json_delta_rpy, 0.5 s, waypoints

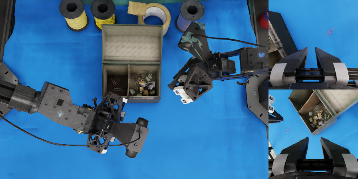R 7 -109 162, 2 57 -82, 77 -53 -35, 23. L -101 45 94, 3 -28 -96, -92 36 -13, 16. Camera -159 11 781, 23 -2 -97, 1 -100 2

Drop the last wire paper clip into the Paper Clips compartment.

{"right": {"position": {"x": -20.5, "y": -50.1, "z": -1.5}, "rotation": {"roll": -3.2, "pitch": -1.5, "yaw": 3.5}, "grip": 0.40}, "left": {"position": {"x": -47.6, "y": -11.6, "z": -25.3}, "rotation": {"roll": 10.3, "pitch": -0.6, "yaw": -11.3}, "grip": 0.28}}
